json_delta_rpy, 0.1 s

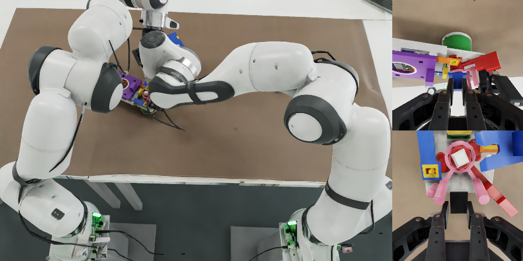R 397 129 65, 0 0 -100, 91 -42 0, 29. L 481 182 128, -69 11 -71, -18 -98 2, 16. Camera -181 9 1031, 44 0 -90, 3 -100 2

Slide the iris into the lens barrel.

{"right": {"grip": 0.34}, "left": {"grip": 0.01}}
